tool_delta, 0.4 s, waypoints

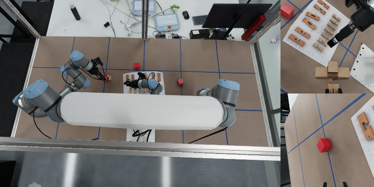R -136 1441 551, -74 63 23, 59 77 -24, 29. L -308 1283 539, 44 88 -18, 45 -39 -80, 18. Camera 1635, -1 95 30, 100 1 0

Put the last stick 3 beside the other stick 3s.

R461396457553477532499 L500500500500500500482
